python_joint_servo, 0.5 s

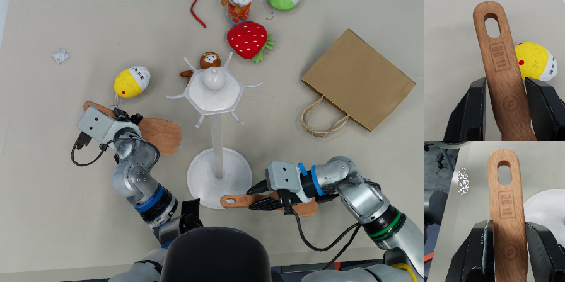R joints -31 -64 16 -29 44 36 67, 196 -71 122, -5 86 -51, 100 3 -5, 26. L joints -55 -10 43 -22 -14 69 48, 396 203 124, 75 38 -54, 64 -62 44, 28. Camera -5 12 869, 40 -2 -91, -8 -100 -2
right.servo_j([-0.534, -1.113, 0.283, -0.499, 0.776, 0.623, 1.173])
right.gripper.move(0.026)
left.servo_j([-0.958, -0.175, 0.751, -0.389, -0.243, 1.198, 0.833])
left.gripper.move(0.028)

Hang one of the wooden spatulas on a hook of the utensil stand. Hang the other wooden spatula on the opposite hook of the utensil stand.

right.servo_j([-0.546, -1.056, 0.189, -0.288, 0.871, 0.497, 1.336])
right.gripper.move(0.000)
left.servo_j([-0.787, -0.025, 0.751, -0.586, -0.486, 1.320, 0.468])
left.gripper.move(0.000)
